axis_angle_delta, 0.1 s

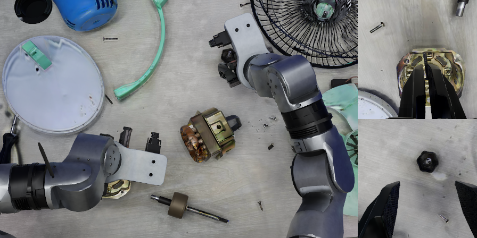R 379 -148 66, 43 15 -89, 31 -95 -1, 56. L 202 66 67, -3 -13 -99, -97 25 0, 3. Camera 134 -21 848, 19 -2 -98, -9 -100 0

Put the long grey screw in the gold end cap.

right position: 0.0 0.0 0.0; gripper: 5.5
left position: 0.3 1.4 -1.3; rotation: 0.92 -0.13 -0.38 4.7; gripper: 0.0
